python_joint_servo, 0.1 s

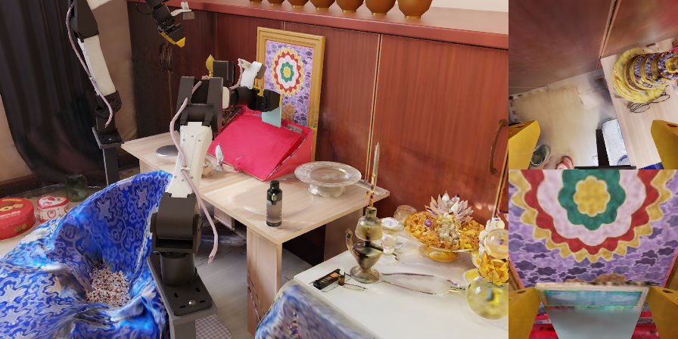R joints 61 151 132 9 47 8, 438 78 191, 96 24 -12, 24 -97 -1, 87. L joints 12 78 97 -84 7 11, 279 502 300, 45 -3 -89, -1 -100 3, 94. Camera -177 -1232 560, 37 85 -39, 92 -40 0
right.servo_j([1.066, 2.631, 2.304, 0.157, 0.819, 0.132])
right.gripper.move(0.087)
left.servo_j([0.207, 1.362, 1.701, -1.463, 0.127, 0.184])
left.gripper.move(0.094)

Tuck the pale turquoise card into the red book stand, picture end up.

right.servo_j([1.044, 2.720, 2.319, 0.147, 0.790, 0.180])
right.gripper.move(0.076)
